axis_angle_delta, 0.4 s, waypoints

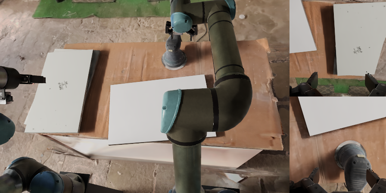R 731 -166 238, 8 -1 -100, 11 99 0, 88. L 378 405 414, 47 0 -88, 0 100 0, 87. Camera -9 -195 1073, 43 19 -88, 11 -98 -16

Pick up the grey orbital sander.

right position: 7.4 5.3 -4.0; rotation: 0.12 0.94 -0.31 4.6
